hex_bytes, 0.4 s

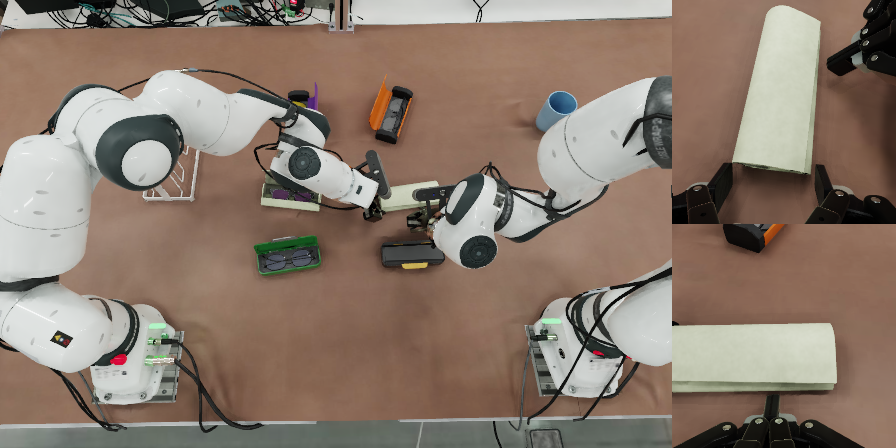R 228 999 406, -9 81 58, 99 0 15, 0. L 109 1011 441, 52 85 13, 25 -1 -97, 72. Camera 1024, -1 94 35, 100 1 0

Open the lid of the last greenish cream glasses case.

7F67FF811800800800FFF7DA80482880080080030C
